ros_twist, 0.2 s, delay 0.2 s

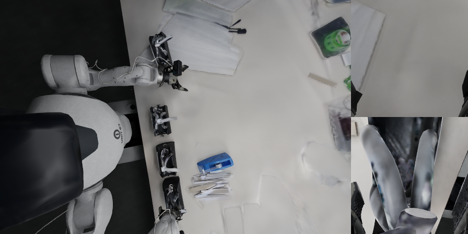R 241 -467 183, 3 -17 -99, -99 -14 -1, 100. L 452 231 219, 95 -17 -27, -16 -99 4, 114. Camera 341 14 1036, 1 3 -100, 99 -16 1

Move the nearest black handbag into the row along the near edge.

right_twist: {linear: {x: -0.003, y: 0.027, z: 0.159}, angular: {x: 0.02, y: 0.00, z: -0.01}}
right_gripper: {position: 0.100}
left_twist: {linear: {x: 0.021, y: 0.031, z: 0.006}, angular: {x: -0.35, y: 0.81, z: 0.15}}
left_gripper: {position: 0.101}
